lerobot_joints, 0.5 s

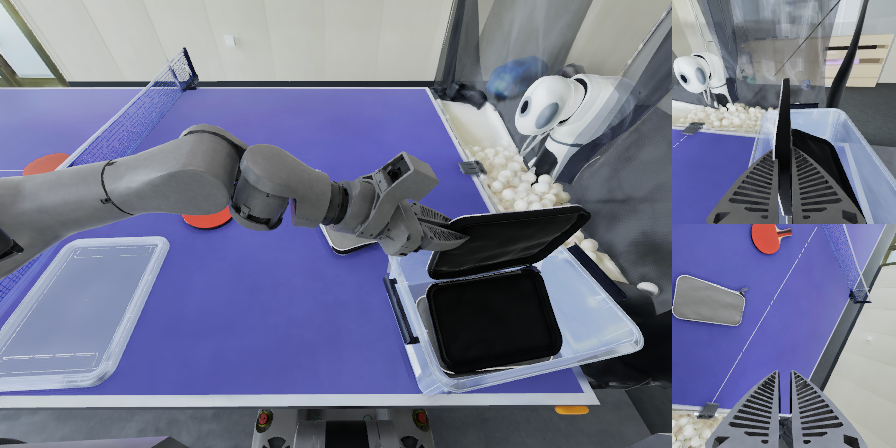R joints 91 -39 -117 -92 27 -14 61, 666 -85 573, 60 21 -77, 63 48 61, 14. L joints -4 54 67 -145 -73 40 5, 344 -187 287, 17 -87 -47, -98 -17 -4, 14. Base. Head 0 48. Camera 50 25 650, 66 -1 -75, -1 -100 0
{"right_j1.pos": 91.5, "right_j2.pos": -38.6, "right_j3.pos": -117.2, "right_j4.pos": -91.9, "right_j5.pos": 27.3, "right_j6.pos": -14.2, "right_j7.pos": 61.5, "right_grip.pos": 11, "left_j1.pos": -4.4, "left_j2.pos": 54.4, "left_j3.pos": 67.3, "left_j4.pos": -145.2, "left_j5.pos": -72.8, "left_j6.pos": 39.9, "left_j7.pos": 5.4, "left_grip.pos": 12, "forward.pos": 0.0, "left.pos": 0.0, "turn_left.pos": 0.0, "pan.pos": -0.1, "tilt.pos": 48.5}

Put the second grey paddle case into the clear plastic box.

{"right_j1.pos": 91.5, "right_j2.pos": -38.6, "right_j3.pos": -117.2, "right_j4.pos": -91.9, "right_j5.pos": 27.3, "right_j6.pos": -14.2, "right_j7.pos": 61.5, "right_grip.pos": 12, "left_j1.pos": 1.8, "left_j2.pos": 54.2, "left_j3.pos": 71.3, "left_j4.pos": -137.9, "left_j5.pos": -59.8, "left_j6.pos": 34.1, "left_j7.pos": -2.4, "left_grip.pos": 0, "forward.pos": -0.1, "left.pos": 0.0, "turn_left.pos": 0.0, "pan.pos": -0.1, "tilt.pos": 48.5}
